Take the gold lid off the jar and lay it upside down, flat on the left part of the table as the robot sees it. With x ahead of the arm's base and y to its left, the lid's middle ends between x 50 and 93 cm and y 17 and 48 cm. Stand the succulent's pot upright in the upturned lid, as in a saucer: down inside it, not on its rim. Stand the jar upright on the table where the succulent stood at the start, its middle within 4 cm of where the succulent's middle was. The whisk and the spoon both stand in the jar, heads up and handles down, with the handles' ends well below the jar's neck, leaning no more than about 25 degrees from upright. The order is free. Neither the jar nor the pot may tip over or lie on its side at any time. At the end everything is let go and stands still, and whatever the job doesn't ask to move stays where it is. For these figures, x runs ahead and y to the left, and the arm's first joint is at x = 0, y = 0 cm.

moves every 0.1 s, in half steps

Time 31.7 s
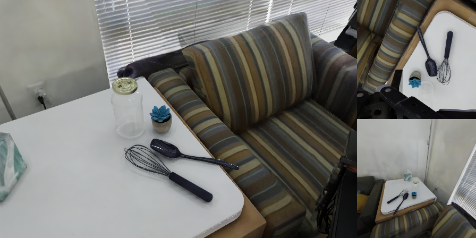C544 R556554344488596524446514417088e677496290

R482512514498508500500
R463524528498514502500
R439540548496524502500
R421554562494532501500
R402564576492540501500
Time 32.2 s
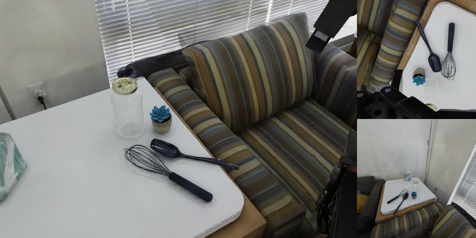C544 R549559350488596524437511423088e669491291

R387568583492544499500
R376568588492546499500
R370570591492546499500
R368570593492546499500
R368570595492546499500
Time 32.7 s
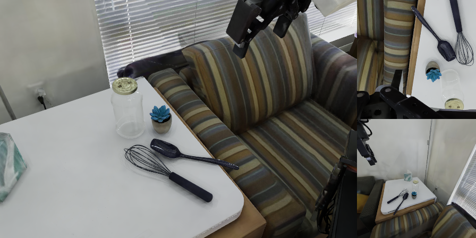C544 R530572365492597523418506443088e641480302

R368570595492548499500
R366570595492548501500
R364572594494546501500
R364572594494546501500
R364574594494548501500
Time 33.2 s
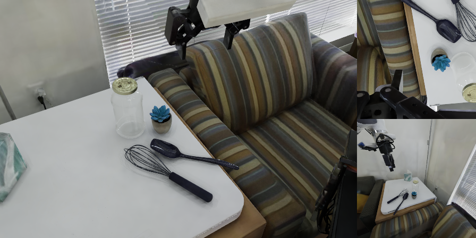C544 R509585380497598521405503469088e615480323

R361576596494548503500
R361576598496550502500
R365578603496550500500
R369576601496548500500
R371574597496548498500
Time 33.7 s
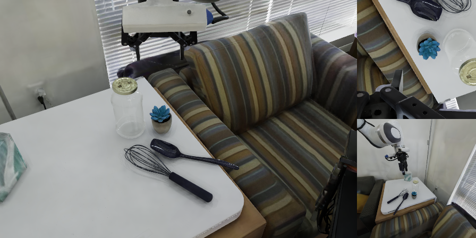C544 R487599396499598518400499498088e594493343

R382566588498544498500
R391560581500540496500
R411546565502532496500
R426536555502526496500
R439528548502522496500
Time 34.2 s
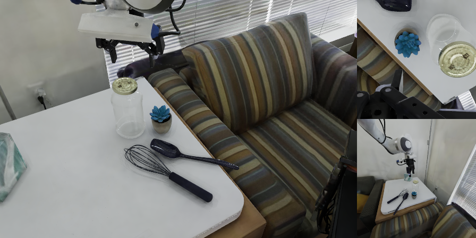C544 R472609407502599516402499518088e578510353

R445522545502520496500
R460514534502514496500
R471508523502510496500
R482502514502506496500
R491498511502504496500
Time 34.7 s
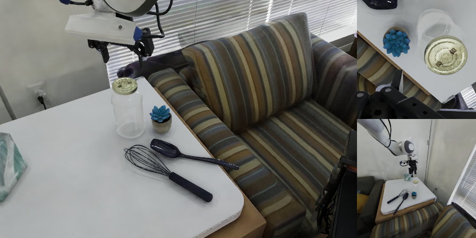C544 R467612411503599516403499524088e573518355

R495496510502504496500
R497496508502504496500
R495498506
R496500504
hold
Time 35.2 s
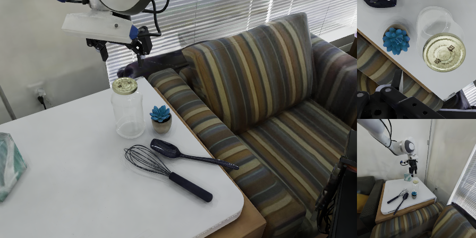C544 R466611412505599516403500525088e571520354

hold
hold
hold
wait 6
R498518504
R491536507
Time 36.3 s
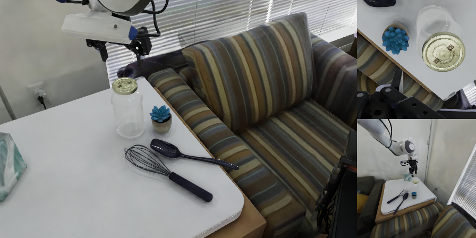C544 R466612412505599516403501526088e571521355

R487566513
R478590520
R475600524
R475600526
R478582522
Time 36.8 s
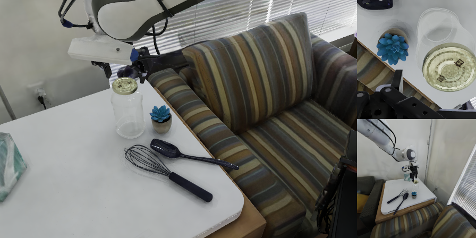C544 R466627414507599515404503526088e568529357

R480564518504498504500
R480536514504498504500
R481516510504498504500
R483504508
R483500506
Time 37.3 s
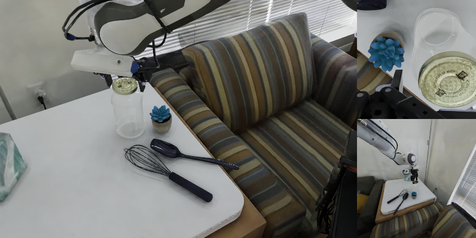C544 R465633416507598516403502526088e566534357

R487500507
R489504505
R494506503500500502460
R496506502500500502460
R498504500500500502460
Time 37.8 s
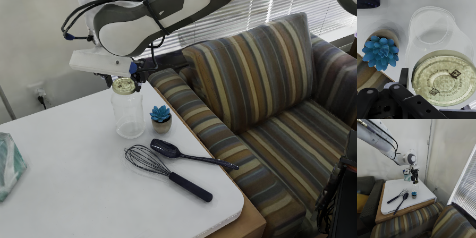C544 R463634417505598517403500526072e566535357

R500500500500500502460
R502498498498500500460
R502500498498500500460
R502500498498500500460
hold
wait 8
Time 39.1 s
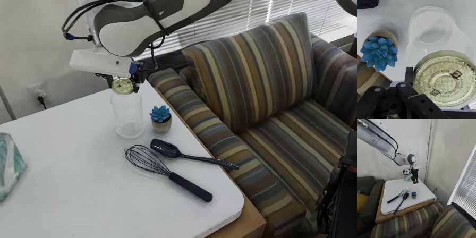C544 R463634417504598517403500526067e566535357

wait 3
R502510498
R502522498
R502522498
R502522498
R502522498500482500490
R500522498500466500490
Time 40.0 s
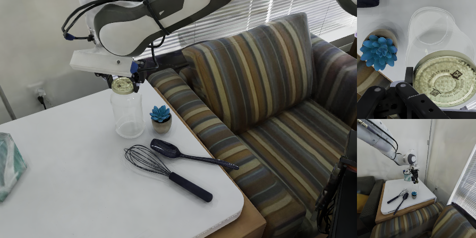C544 R463634417504599517402500522067e566535358

R502522498500448500490
R502522496500436500490
R507522495500428500490
R509522493500424500490
R509522491500422500490
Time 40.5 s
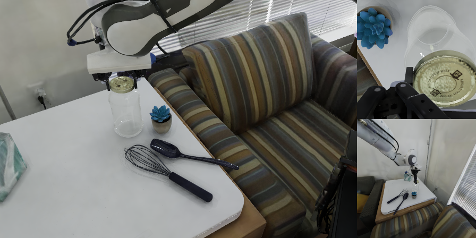C544 R462634418497599516402500481067e568533360

R511522489502420500490
R511522489502420500490
R511522487502420500490
R511522487502420500490
R511522487502420500490
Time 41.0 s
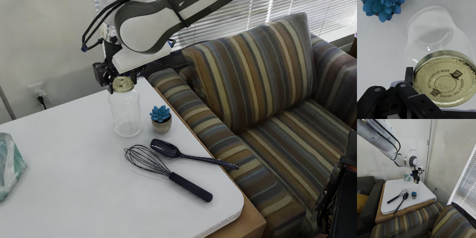C544 R462634418489599512423500436067e572531364

R511522487502420500490
R509520487502420500490
R509520487502420500490
R507522487502420500490
R507522487502420500490
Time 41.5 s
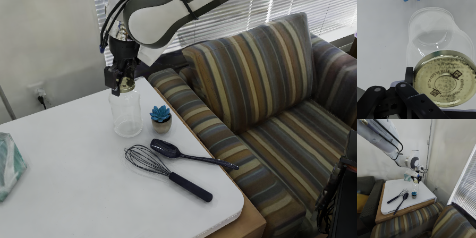C544 R462634417484599505463499407067e576531369

R505522486502422500490
R505522486502432500490
R507522487502442498490
R505510486502462496490
R505498488502478496490
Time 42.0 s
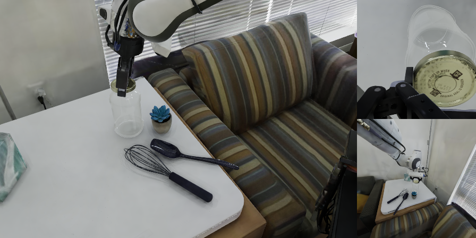C544 R463634417481598499498499400067e579532372

R503498490502488496490
R501498492502494498490
R499498494
R498498496
R498498496
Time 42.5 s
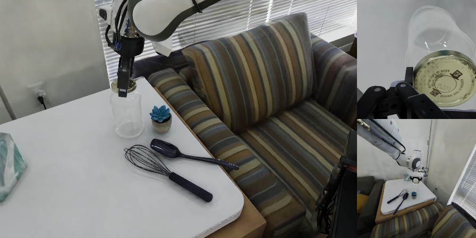C544 R463634417482598499501499400067e579532373

R499498494
R498498496
R500498496
hold
hold
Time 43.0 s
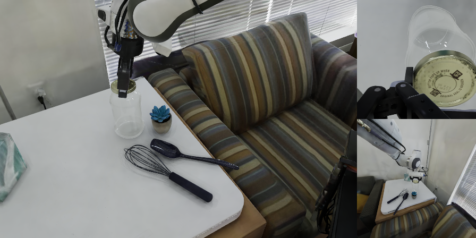C544 R463634416482598499503500400067e579533373

hold
hold
R500498500500502498521
R500496500500502498521
R500496500500502500521
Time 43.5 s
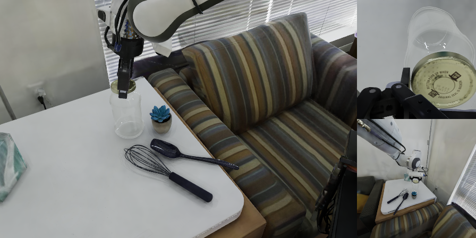C544 R463634416483599499502500400078e579532373

R498496502500500500515
R502474502502516500506
R506452503502532500500
R508440499508562499500
R511436491516582498500
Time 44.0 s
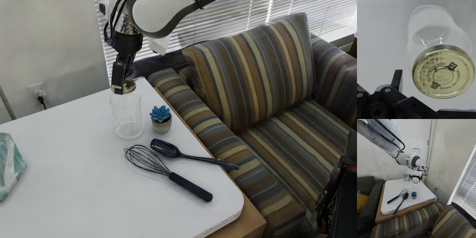C544 R463630416483599502482499402088e579530371

R512448485524596500500
R510458483532604503500
R512468483535606510500
R513472487539606514500
R513476493542600522500
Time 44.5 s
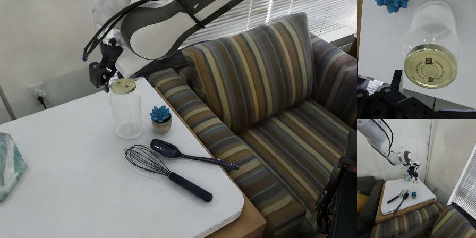C544 R462625411491595529425513435088e573520356

R513478495545594527500
R512482497553584534500
R510486497559574536500
R508490497562558539500
R508496497565544535500
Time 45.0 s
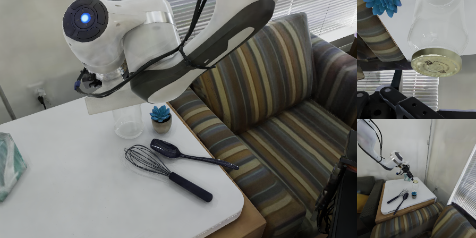C544 R463624409497577564402510484088e565519338

R506504501567530529500
R505510507568520523500
R501516508569512515500
R499520510569506509500
R493520511570502505500
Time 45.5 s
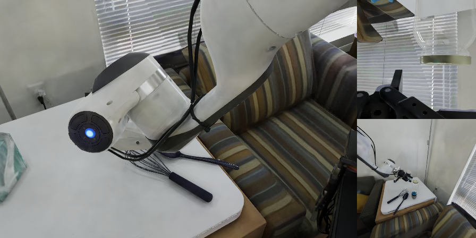C544 R465626408499542591400501498088e558527322

R485518512570498505500
R480518514564498503500
R478516514556496502500
R478512514544496501500
R478506514534498502500
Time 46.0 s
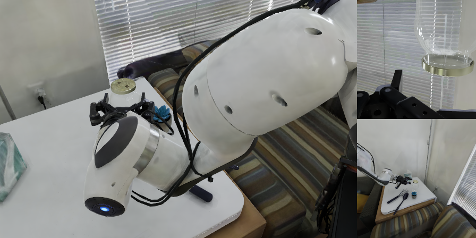C544 R466630408498508600400500498088e552545313

R481500512522498500500
R481496512512498499500
R485494510506500499500
R489494511
R491496511
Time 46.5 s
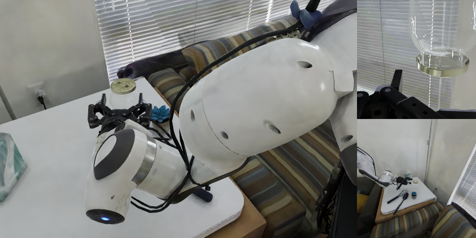C544 R464630408497501600400499497088e552551312

R493500509
R497502510
R499504506
R500504504
hold
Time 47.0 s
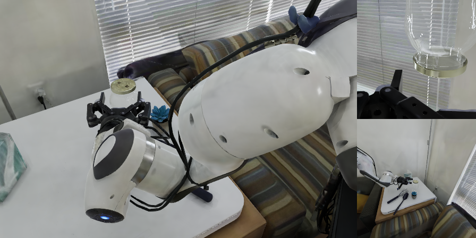C544 R463629409497499600400500497088e551552312

hold
hold
hold
hold
hold
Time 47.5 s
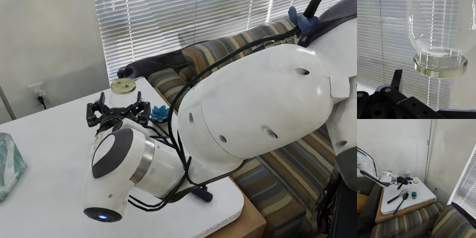C544 R463630410498500600400500498088e551553313

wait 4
R501502514
R501504530
R499506544
R495506552
R491504551
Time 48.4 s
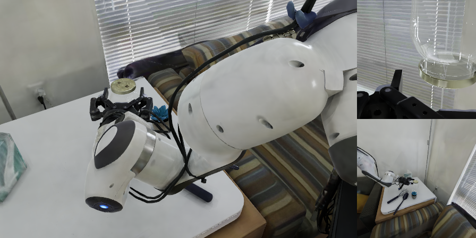C544 R465630415500501600400500500088e551553315

R487504545
R487502529502494500500
R484502514502494498500
R486502503504492498500
R484500498504492498500
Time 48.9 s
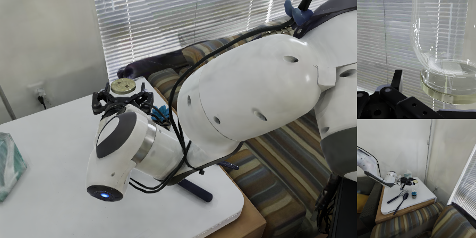C544 R465630420500501600400500500088e551554318

R486500501504494498460
R486500501504494498460
R488500501502494500460
R492500501502496500460
R500490500502498500460
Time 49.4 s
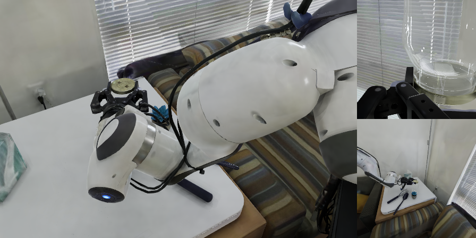C544 R463630420498500600400501498067e551555318

R504478498500500502460
R504464496500500502460
R506452497
R509448495
R513448495
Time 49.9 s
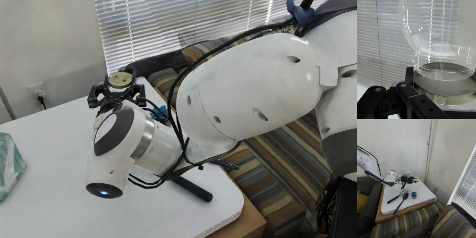C544 R461625421497498600400500497067e551554318

R515462493
R519476492
R521488492
R521494492
R519494492
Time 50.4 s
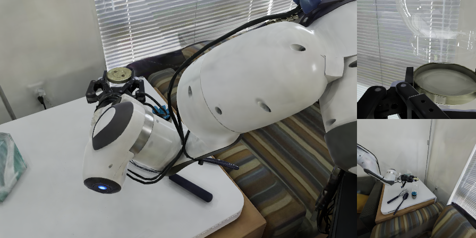C544 R461622421497498600400499497067e551551317

R517492492
R517492494
R517496496
R514502499
R508506501
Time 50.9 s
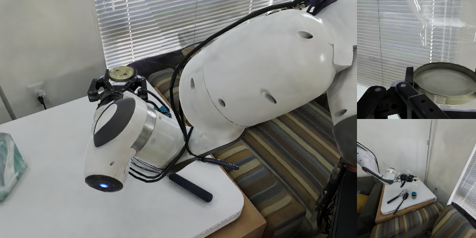C544 R463620420497500600400500497067e552547316

R504506500
R500506500
R496504500
R496502500
R496502500
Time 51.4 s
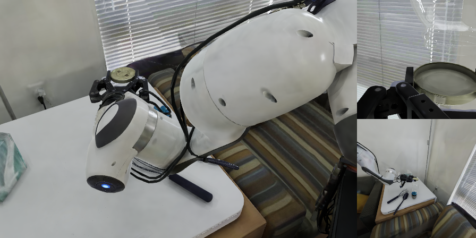C544 R464621420497501600400501497067e552547316

hold
hold
R498498502
R498498504
R498498504
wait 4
